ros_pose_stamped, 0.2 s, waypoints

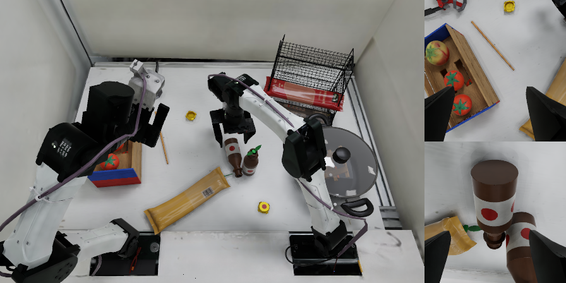R 334 -31 88, 4 3 -100, 19 -98 -2, 80. L 234 209 370, 80 -22 -56, -40 -89 -22, 74. Camera -155 46 951, 49 -1 -87, 0 -100 1
right_pose: {position: {x: 0.3339, y: -0.0309, z: 0.0882}, orientation: {x: -0.995, y: -0.094, z: -0.020, w: 0.014}}
right_gripper: {position: 0.0801}
left_pose: {position: {x: 0.2343, y: 0.2094, z: 0.3702}, orientation: {x: -0.853, y: 0.234, z: -0.466, w: 0.001}}
left_gripper: {position: 0.0745}

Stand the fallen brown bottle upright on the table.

right_pose: {position: {x: 0.3221, y: -0.0358, z: 0.0872}, orientation: {x: -0.996, y: -0.090, z: 0.000, w: 0.003}}
right_gripper: {position: 0.0797}
left_pose: {position: {x: 0.2525, y: 0.2022, z: 0.4010}, orientation: {x: -0.819, y: 0.179, z: -0.541, w: -0.064}}
left_gripper: {position: 0.0752}
